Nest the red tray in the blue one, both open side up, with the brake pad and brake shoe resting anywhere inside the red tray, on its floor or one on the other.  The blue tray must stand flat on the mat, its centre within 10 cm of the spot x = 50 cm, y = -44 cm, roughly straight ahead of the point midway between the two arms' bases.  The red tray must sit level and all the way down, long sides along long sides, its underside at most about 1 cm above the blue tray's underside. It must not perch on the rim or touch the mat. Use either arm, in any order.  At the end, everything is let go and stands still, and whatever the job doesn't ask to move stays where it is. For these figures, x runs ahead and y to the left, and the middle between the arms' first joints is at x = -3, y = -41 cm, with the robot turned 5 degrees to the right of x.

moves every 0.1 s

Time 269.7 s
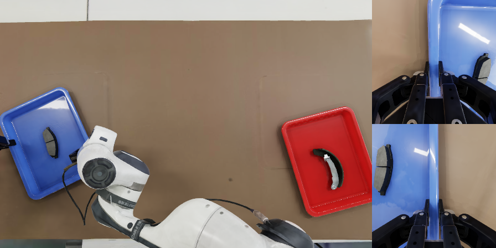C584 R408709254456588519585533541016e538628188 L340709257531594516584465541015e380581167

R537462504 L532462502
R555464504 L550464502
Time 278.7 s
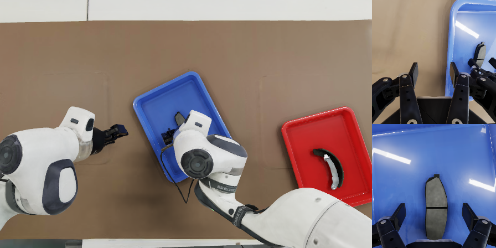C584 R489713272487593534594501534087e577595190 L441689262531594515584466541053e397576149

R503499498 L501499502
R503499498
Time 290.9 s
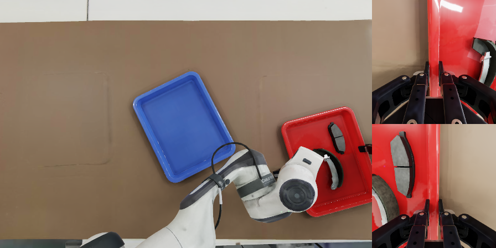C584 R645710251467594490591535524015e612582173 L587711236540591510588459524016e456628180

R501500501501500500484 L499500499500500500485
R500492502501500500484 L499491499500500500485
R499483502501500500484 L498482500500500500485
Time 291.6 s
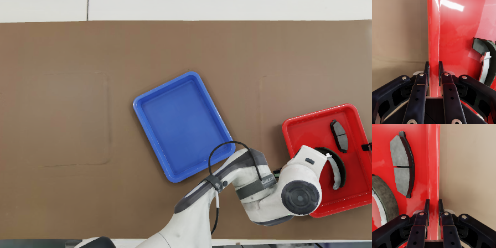C584 R640700253467594492591534525015e610580167 L583701238538592512589460523016e452621180

R425464520499497500490 L425465512499497499490
R414479521498496500490 L415479510498496498490
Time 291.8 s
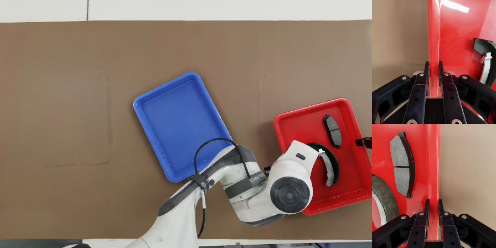C584 R633696256468594493591533525015e608579165 L575696241537592513589461524016e448614180

R410491519498495501490 L412490508498496497490
R411497519498495501490 L413496506498495497490
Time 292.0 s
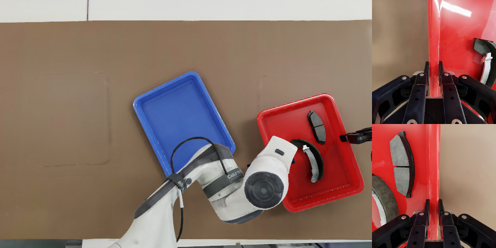C584 R616694260469595490590533527015e605578164 L559695244537592513588461526016e437603179

R412499520499495502490 L415497507499495497490
R413497523500495502490 L416496508499494497490
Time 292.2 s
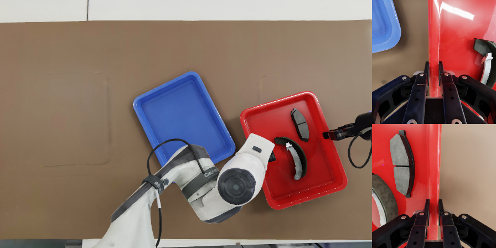C584 R603694263471595489590531530015e602578164 L546696245536592513588462528016e430596177

R413497525500495503490 L417494509500494497490
R413497528500495504490 L417493511500494497490
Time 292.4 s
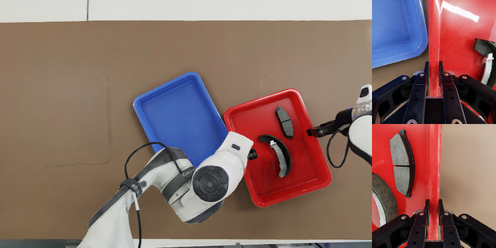C584 R594694265471595489590531531015e600578165 L537696246536592513588462530016e425592175

R412498531499495504490 L417492513500493497490
R412499534499495505490 L417492515501493497490
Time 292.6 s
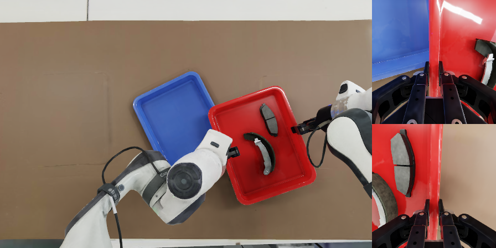C584 R578694268472595489589530534015e598579167 L521696248536592513587462532016e418587171

R411500537498495505490 L417492516501493497490
R411501537498495505490 L417493517501493497490
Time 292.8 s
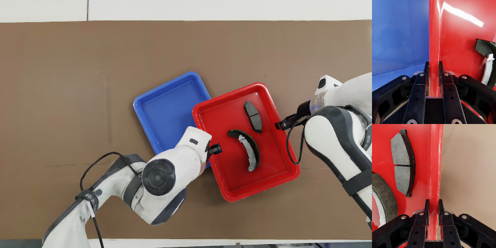C584 R565694271472595488588530536016e595580171 L509696250536592514586462534016e413584168

R411501538498495505490 L417493518501493497490
R411501538498495504490 L418493518502493497490
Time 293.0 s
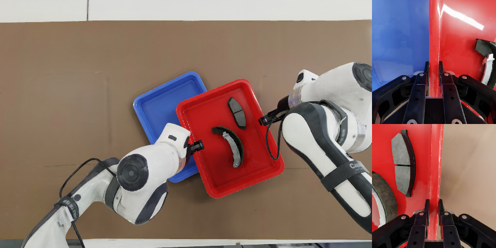C584 R552694274472595487587531538016e592582175 L496696253536592514585462536016e409582164

R412502538498496504490 L418493519502493497490
R412502538498496504490 L418493519502493498490
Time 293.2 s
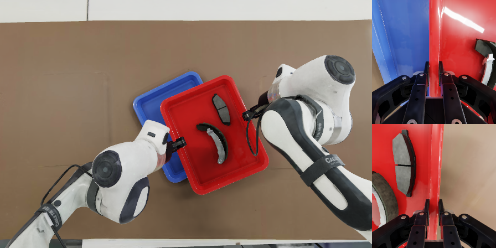C584 R539694278471595487586532540016e589585180 L484697255536592515584461538016e406580161

R422505535498497503490 L427495518502494498490
R433507531498498502490 L437496516502495498490
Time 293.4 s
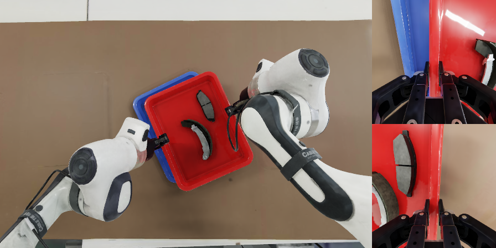C584 R527695281470594487585533541016e585589185 L472697257535592516584462539016e403579158

R453511525498498501490 L457500512501497497490
R470513521 L473502510501498497490
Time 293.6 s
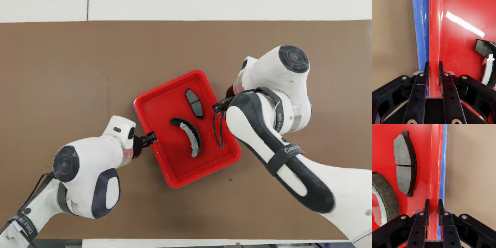C584 R519696283470594486584533542016e583592188 L464699259535592517583461540016e402578157

R486510517 L488499507501498497490
R495507515 L497496506501498498490
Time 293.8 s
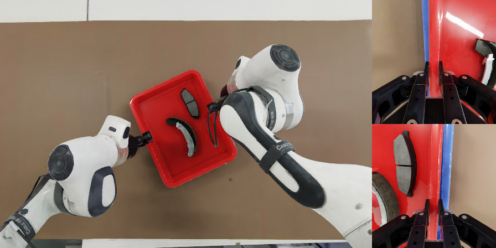C584 R516697283469594486584534543016e581593190 L462700259535592516583462540016e402578158

R500503514 L502493506502499498490
R502502514 L503493507502499498490
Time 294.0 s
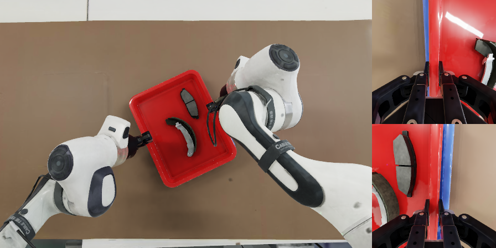C584 R516698284469594486584534543016e581593190 L462700259535592516583462541016e402578158

R502502514 L503493507502499498490
R502502514 L503493507502499498490
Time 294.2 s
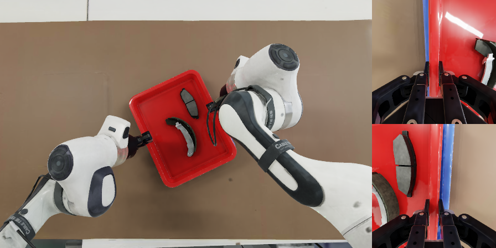C584 R516698284470594485584534543016e581594191 L462700259535592516583462541016e402578158

R502502513 L503493507502499498490
R502501512 L503493506502499498490
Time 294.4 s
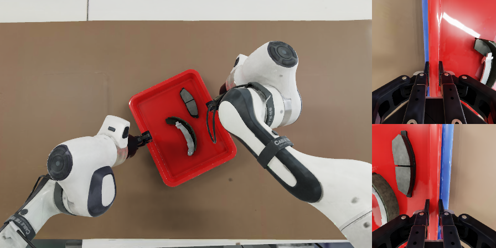C584 R516698285470594484584534542015e581595192 L462699259535592517583461541016e402578158

R503499510 L503494505
R503498506 L502496503
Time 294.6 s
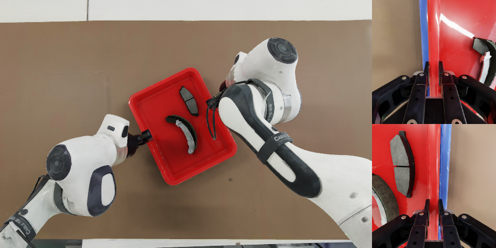C584 R516699287469594484584535542015e581596193 L462698260536592518582460541016e402578158

R502498503 L501498501
R502498501
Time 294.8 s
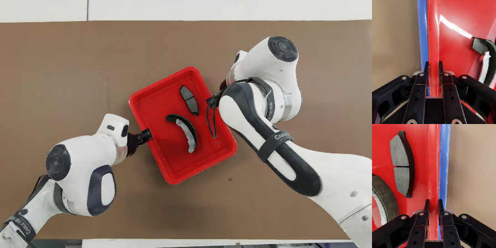C584 R516698287469594484584534542015e581596193 L463698261536591518582459541016e402578158

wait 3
R502505499 L501506498
R503510498 L502511498
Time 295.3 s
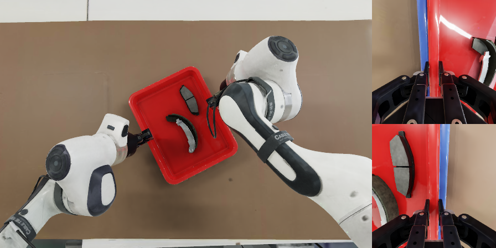C584 R516698287470594484584534542015e581596194 L463698261537591518581459541016e402578158

R503516498 L502517499
R502520498 L502523499
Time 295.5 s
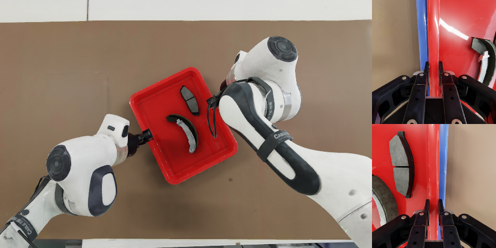C584 R517700287470594483584534542015e581597194 L463699261537591519581458541016e402579158

R502519499 L501523499
R501517499 L500522499
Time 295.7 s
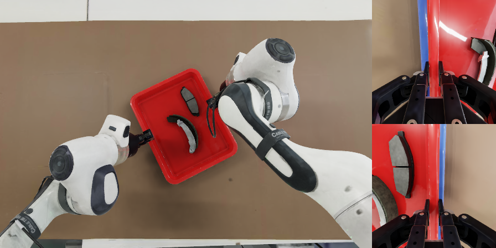C584 R517703287470594483584534541015e580598195 L463701261537591519581458541016e403579160

R501511499 L500516499
R501506499 L500512499
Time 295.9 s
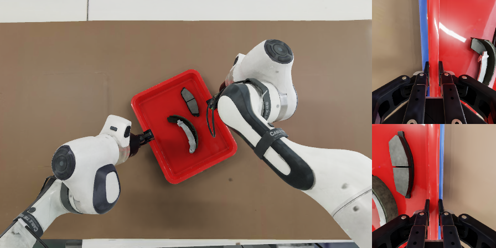C584 R517704287470594483585534541015e580598195 L463702261537591519581459541016e403579161

R500503500 L500509499
L500508499
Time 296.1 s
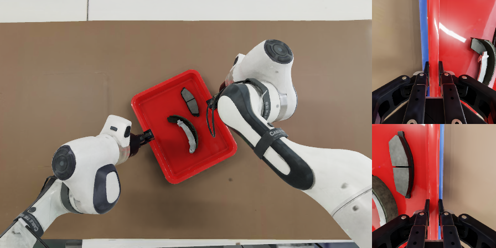C584 R517704287470594483585534541015e580598196 L463703261537591519581459541016e403579161

L500508499
L500508499
L500508499
L500508499
R500501500502500501540 L500508499499501501540
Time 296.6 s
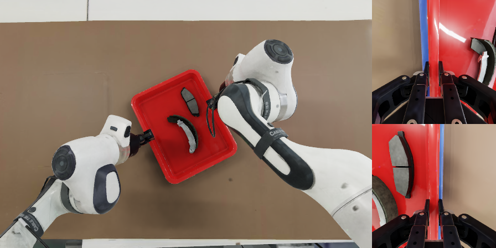C584 R517704287470594483585534541015e580598196 L463703261537591519581459541016e403579161

R500501499502500501540 L500508499499501501540
R500501499502500501540 L500508499499501501540
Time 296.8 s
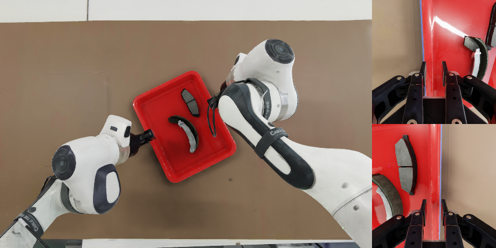C584 R518704288471594484585533541032e580598196 L463703261537591519581459541033e403579161

R497501496502500502534 L500508499499501500534
R497491494501499502521 L496498497499500500521
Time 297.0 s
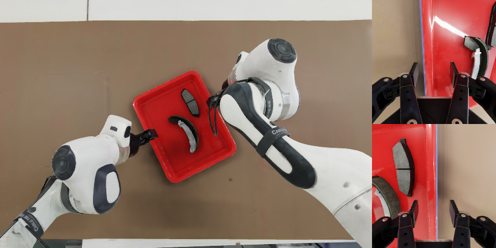C584 R519704289470594485585533540052e581598196 L463703261537591519582459540052e403579161

R500481494500499501508 L492487495499500500509
R509462497 L482468489
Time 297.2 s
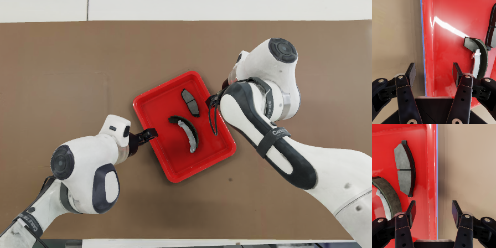C584 R519702290470594486585533541059e581598195 L463702261537591519581458540060e402579160

R519446501 L474450483
R531437506 L462440476
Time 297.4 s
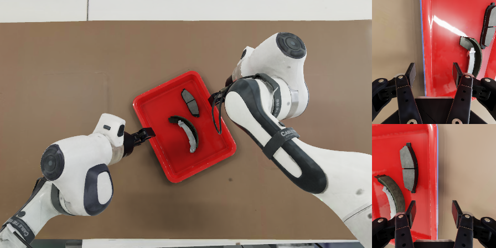C584 R521695291470594486585533541059e582596193 L460695261538590519581457540060e400578155

R539436511 L452438470
R535450510 L454451469
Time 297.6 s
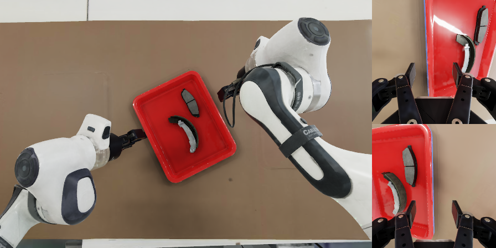C584 R526687293470594487585533540059e584594192 L456688259539590519581457540060e398576148

R527465508498497501500 L461465472499499503500
R513483503498497501500 L475483479499499503500
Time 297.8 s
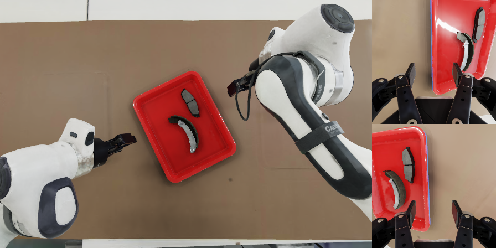C584 R532680295469594487585533540059e587593191 L450680256539590519581456540060e395576139

R503495499498497500500 L485496485498500503500
R497500497498497500500 L491503491498500503500
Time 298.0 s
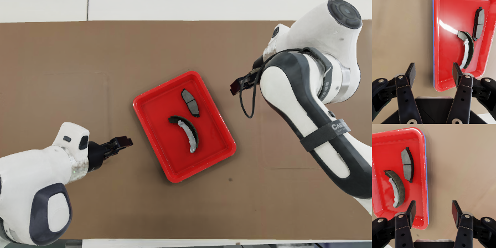C584 R534678296469594487585533540059e587593191 L448678254539590520581456540060e394576135

R495502496498497500500 L494506494498500504500
R495501496498497500500 L494505495498500503500
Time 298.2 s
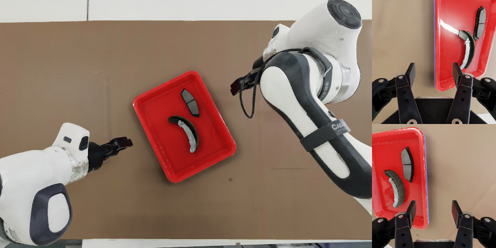C584 R534678296469594486585533540059e587593191 L448678253539590519581457539060e394576134

R495501496498497500500 L494504496498500503500
R495501498 L495503496498499502500
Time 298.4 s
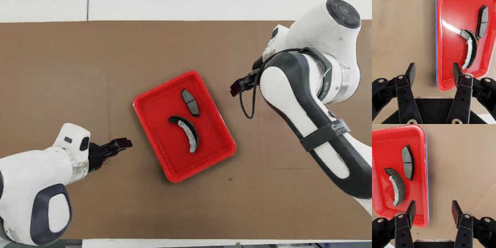C584 R534678295470594485585534541059e587593191 L447679252538591518582458539060e394576134

R496501500 L497501498
R497502501 L499500498
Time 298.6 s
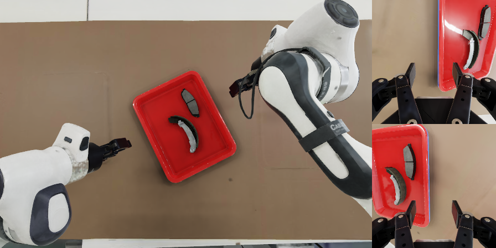C584 R533678294470594485584534542059e587593191 L446679252537591518582459540060e394576134

R499502502
R500502502
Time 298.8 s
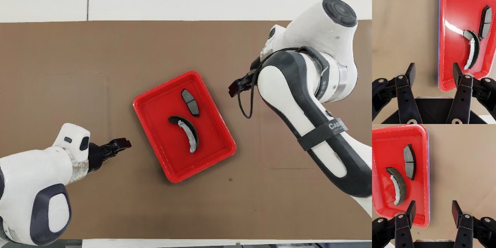C584 R533678294470594484584534542059e587593192 L446679252537591518582459540060e394576134

hold
hold
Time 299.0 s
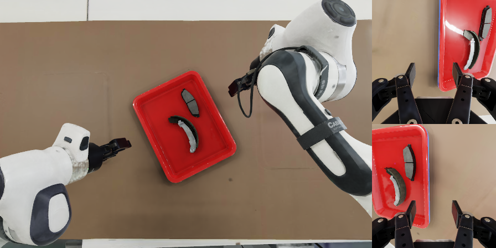C584 R533679295470594484584534542059e587594192 L446679252537591518582459541060e394576134

hold
hold
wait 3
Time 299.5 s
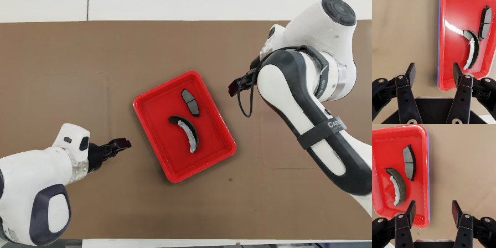C584 R533679295470594484584534542059e587594192 L446679252537591518582459541060e394576134

hold
hold
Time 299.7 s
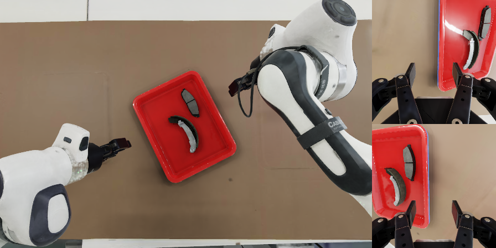C584 R533679295470594484584534542059e587594192 L446679252537591518582459541060e394576134

hold
hold
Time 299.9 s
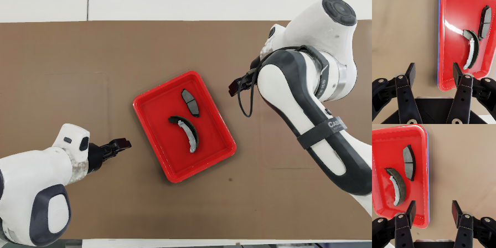C584 R533679295470594484584534542059e587594192 L446679252537591518582459541060e394576134

hold
hold
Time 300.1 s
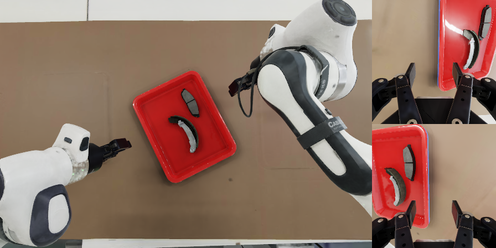C584 R533679295470594484584534542059e587594192 L446679252537591518582459541060e394576134

hold
hold
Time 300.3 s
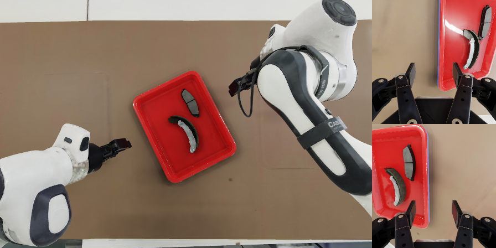C584 R533679295470594484584534542059e587594192 L446679252537591518582459541060e394576134

hold
hold
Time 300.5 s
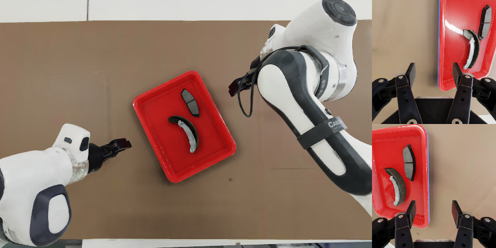C584 R533679295470594484584534542059e587594192 L446679252537591518582459541060e394576134

hold
hold
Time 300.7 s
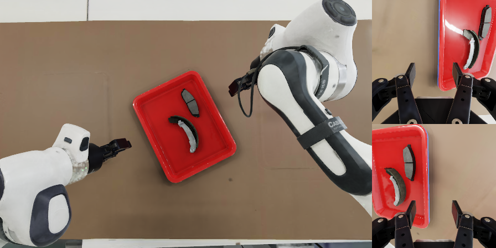C584 R533679295470594484584534542059e587594192 L446679252537591518582459541060e394576134

done
